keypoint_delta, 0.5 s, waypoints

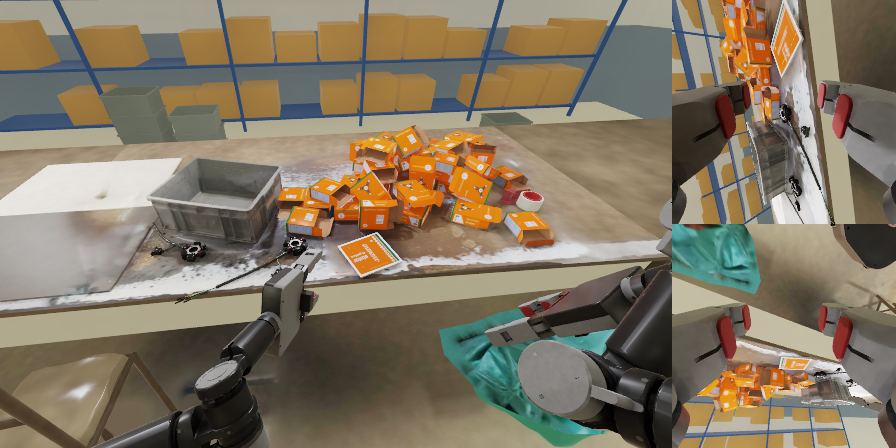R 402 604 377, -21 91 36, -86 0 -50, 106. L -63 602 524, 23 47 85, -13 88 -45, 106. Base. Camera 733, 0 63 78, 100 0 0

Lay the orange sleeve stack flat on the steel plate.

R500500500 L500500500501496502500504498 B523509474
